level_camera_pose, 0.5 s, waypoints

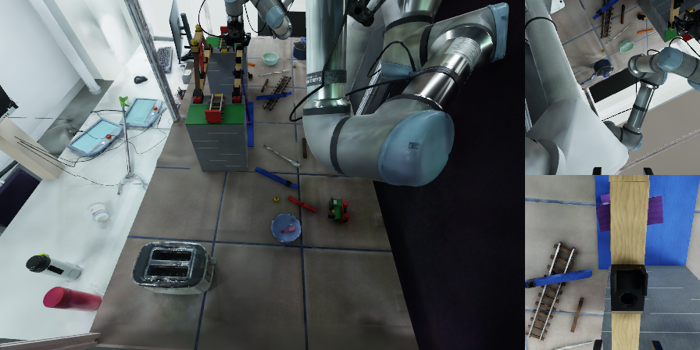R -120 602 1224, -1 94 35, -100 0 -2, 44. L 254 184 726, 9 39 92, -88 -40 25, 38. Camera 1019, 1 82 57, 100 -1 0
R470650556499594535400500498044 L563546432509539592412460525038

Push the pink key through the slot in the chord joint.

L515556426474510596417549473038
